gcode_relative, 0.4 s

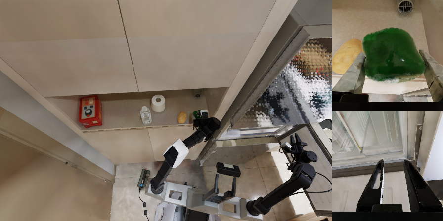R 455 -522 270, 100 4 -2, 3 -17 98, 28. L 423 136 377, 87 27 -42, 29 -96 0, 73. Camera -123 249 1311, 50 10 -86, 19 -98 0

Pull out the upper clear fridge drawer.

T1 G91 G1 X36.3 Y6.9 Z-4.5 A-4.6 B-3.2 C3.9 S28.6
T2 G91 G1 X0.0 Y0.0 Z0.0 A0.0 B0.0 C0.0 S32.4
